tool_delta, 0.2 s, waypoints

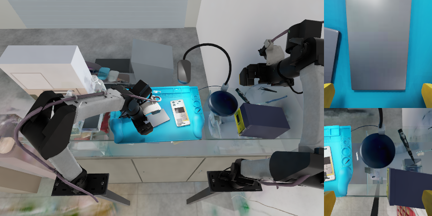R 344 461 402, -3 88 47, 100 2 3, 94. L -74 718 372, 22 97 11, 48 -1 -88, 93. Camera 762, 1 85 52, 100 -2 0

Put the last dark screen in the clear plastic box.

R500500500500500500501 L495500514500498501501
